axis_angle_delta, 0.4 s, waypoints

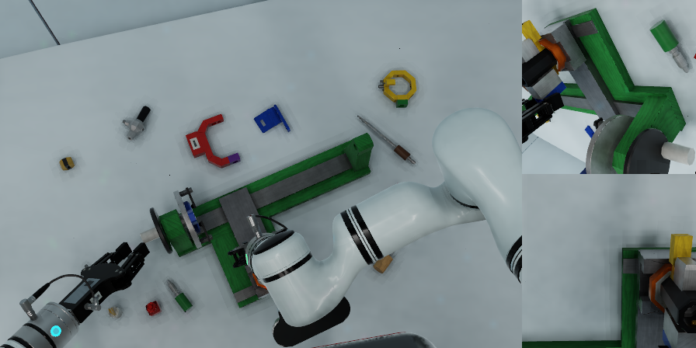R 272 13 94, 27 3 -96, -14 99 -1, 23. L 306 195 109, 55 -66 -50, 33 73 -60, 31. Camera 112 49 1063, 26 -7 -96, -26 -97 0

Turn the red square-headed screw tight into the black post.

right position: -0.4 -0.1 1.1; rotation: -0.33 -0.05 -0.94 0.1; gripper: 3.7
left position: -1.5 1.2 -0.3; rotation: -0.29 0.80 0.52 17.2; gripper: 3.2
